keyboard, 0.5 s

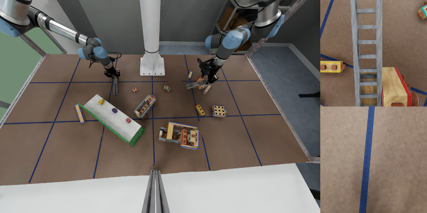R -410 788 669, -2 99 10, 99 1 15, 46. L 366 579 493, 0 100 0, -40 0 92, 63. Camera 809, 4 91 42, 100 -5 0

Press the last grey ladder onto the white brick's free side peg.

R> d1 x46 L> x40
